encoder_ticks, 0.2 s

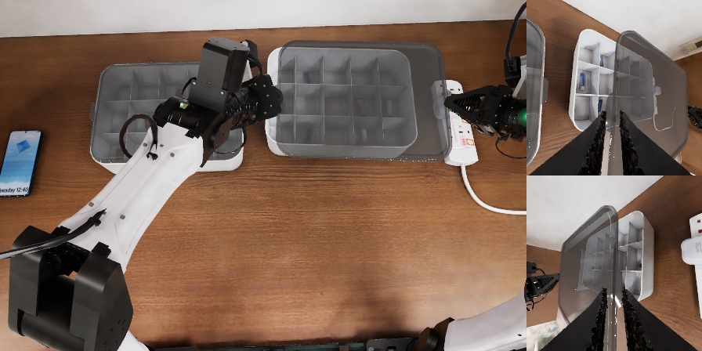R joints -29 104 81 -44 -54 -2, 420 -322 184, 59 61 -54, 2 -67 -74, 16. L joints -25 105 82 -20 16 -39, 447 -3 186, 53 -54 -66, -6 -80 60, 18. Camera 66 24 793, 36 0 -93, -4 -100 -1
1721,3237,2973,1545,1430,2026,16,1766,3239,2982,1822,2225,1604,18

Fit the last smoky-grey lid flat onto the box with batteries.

1758,3276,3038,1583,1447,2091,14,1791,3298,3062,1813,2265,1645,16
